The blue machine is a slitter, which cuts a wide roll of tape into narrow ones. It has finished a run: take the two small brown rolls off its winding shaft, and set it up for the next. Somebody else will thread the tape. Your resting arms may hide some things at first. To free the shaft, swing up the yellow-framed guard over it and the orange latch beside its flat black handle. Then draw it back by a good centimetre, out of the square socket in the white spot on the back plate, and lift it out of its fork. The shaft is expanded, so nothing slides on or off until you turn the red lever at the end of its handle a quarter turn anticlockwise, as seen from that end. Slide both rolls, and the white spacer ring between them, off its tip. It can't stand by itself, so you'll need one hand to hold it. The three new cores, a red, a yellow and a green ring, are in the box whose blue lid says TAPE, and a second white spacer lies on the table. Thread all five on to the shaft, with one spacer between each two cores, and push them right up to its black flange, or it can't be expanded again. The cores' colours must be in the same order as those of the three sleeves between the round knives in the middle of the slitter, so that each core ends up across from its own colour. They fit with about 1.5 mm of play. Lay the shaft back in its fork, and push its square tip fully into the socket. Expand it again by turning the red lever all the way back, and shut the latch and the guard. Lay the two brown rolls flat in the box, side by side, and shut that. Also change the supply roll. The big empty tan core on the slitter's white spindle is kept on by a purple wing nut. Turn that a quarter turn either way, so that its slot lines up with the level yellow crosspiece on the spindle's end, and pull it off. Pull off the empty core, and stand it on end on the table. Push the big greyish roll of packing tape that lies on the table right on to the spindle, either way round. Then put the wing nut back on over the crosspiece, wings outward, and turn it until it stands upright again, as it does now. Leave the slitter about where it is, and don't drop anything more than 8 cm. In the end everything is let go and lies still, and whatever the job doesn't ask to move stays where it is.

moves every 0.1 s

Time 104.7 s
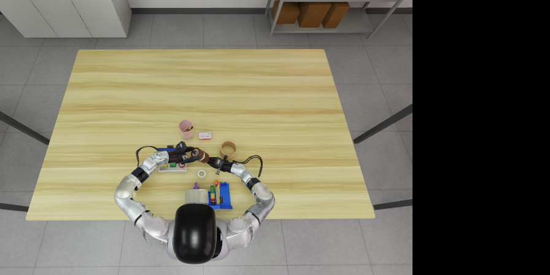C567 R503757326417539541464519409020e558715273 L491729326589537528460530586052e427699277

L484473501
L485473501
L485472501
L476480501499498502500
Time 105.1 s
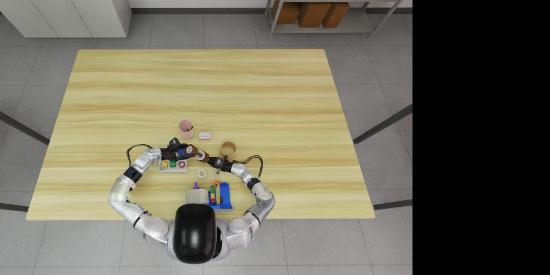C567 R503757326418539541463519409020e558715273 L485720327588538529458530586052e424694274

L467487502499495504500
L474494502499495504500
L482510495499494506500
L486523490499492509500
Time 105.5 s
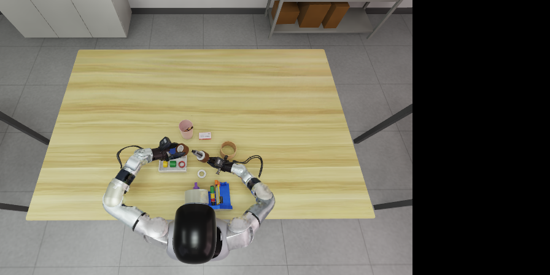C567 R504757326418539541463519409020e558715273 L475721327582545536449529581052e421691269

L488526488499493509500
L493528485499493510500
L493531483499492511500
L495529483499492509500
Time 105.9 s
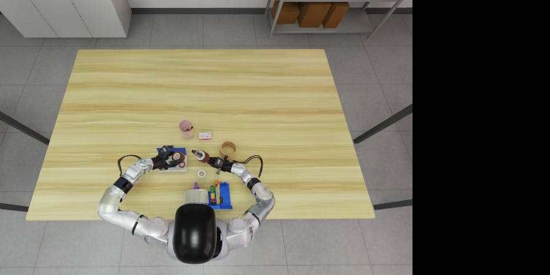C567 R504757326418539541463519409020e558715273 L470732322571556543437522574052e418691264

L497529483499492509500
L496531482499491510500
L497528483499492509500
L496529482499492509500
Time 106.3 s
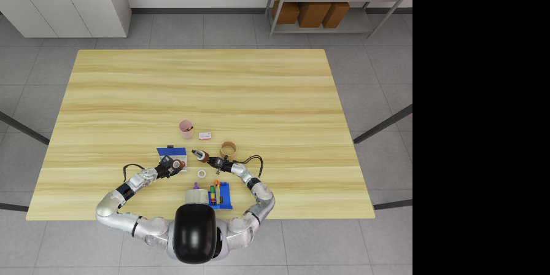C567 R504757326418539541463519409020e558715273 L468742316559565549427515567052e417692261

L495532481499491510500
L494530482499492510500
L495530482499492510500
L495531482499491510500e499518499
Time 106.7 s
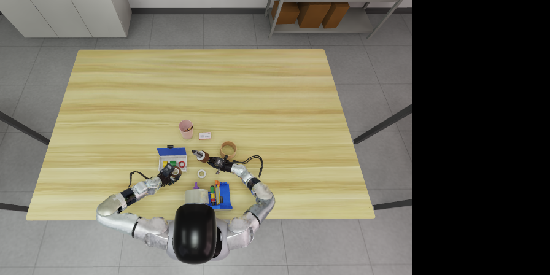C567 R504757326418539541463519409020e558715273 L466753309544572553419507558052e416695260

L496530482498492509500e500519499
L497524489500494507500
L499518496502497505500
L499519495500498503500
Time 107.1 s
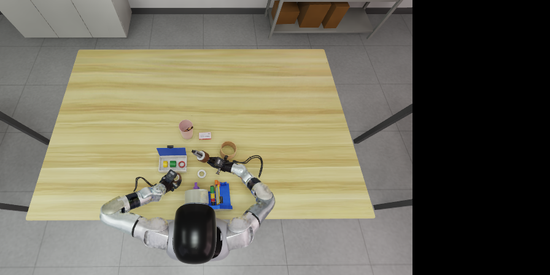C567 R504757326418539541463519409020e558715273 L465762306535576555415501552052e417701260

L497518496
L498515496
L499513496
L500511497
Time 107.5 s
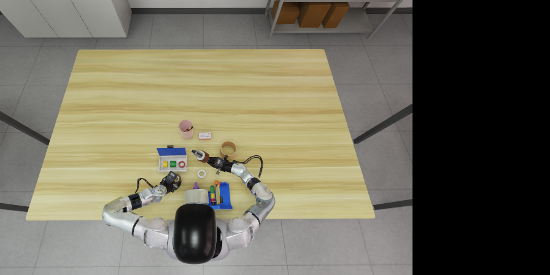C567 R504757326418539541463519409020e558715273 L464766305533576556414500551052e417704261

L500511497
L500511497
L501511496
L501508496
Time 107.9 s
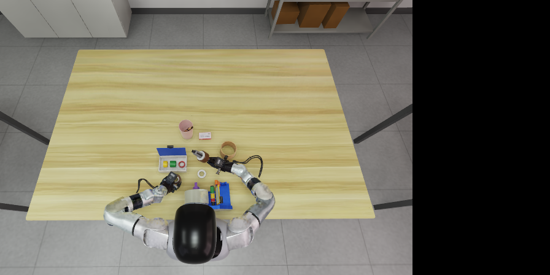C567 R503757326418539541463519409020e558715273 L464769306532576556414499551052e418706261

L501505496500500501517
L501503496499500501517
L501503495499500500511
L502503494
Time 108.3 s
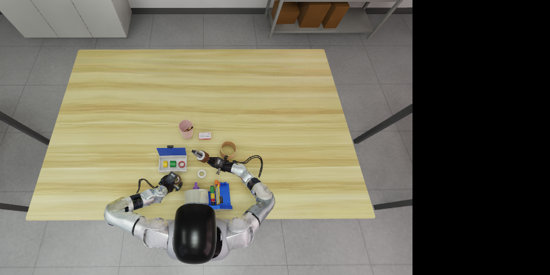C567 R503757326418539541463519409020e558715273 L464769306532576557414498550067e418706261

L502503495
L502502496
L501502497
L501501498
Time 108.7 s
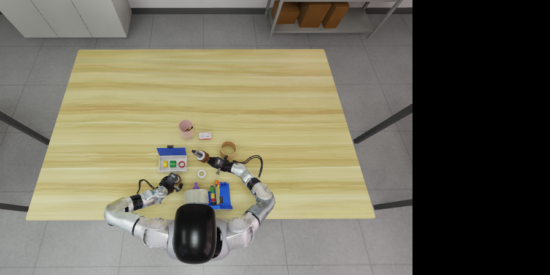C567 R503757326418539541463519409020e558715273 L464770305532576556414499551067e418706261

hold
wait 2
L501485501
L501469501500501499500
L508462506500506493500
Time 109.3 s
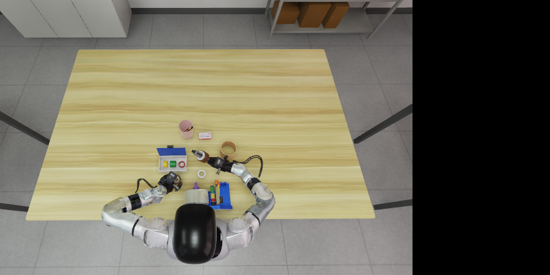C567 R503757326418539541463519409020e558715273 L464764305533576556415499552067e417702261

L515466509501511487500
L519469514501514484500
L517469518502514484500
L517467520503514484500
